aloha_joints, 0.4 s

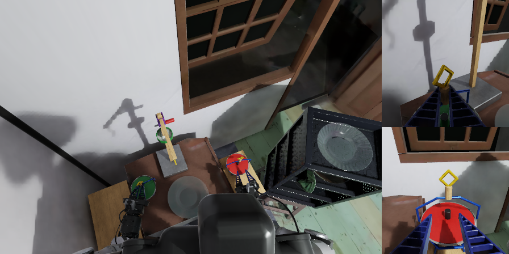R joints -9 -40 64 -79 97 56 53, 380 -212 143, 98 15 -8, 15 -99 0, 43. L joints 1 56 -63 -83 -106 67 -68, 327 318 191, 99 -17 -1, -17 -99 -1, 14. Camera 48 59 1342, 46 -1 -89, -4 -100 -1
[0.020, 0.986, -1.097, -1.448, -1.856, 1.172, -1.194, 0.13, -0.155, -0.698, 1.123, -1.380, 1.696, 0.979, 0.918, 0.42]

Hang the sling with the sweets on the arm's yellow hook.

[0.053, 1.064, -1.075, -1.588, -1.815, 1.155, -1.135, 0.00, -0.191, -0.736, 1.183, -1.269, 1.841, 1.074, 1.123, 0.43]
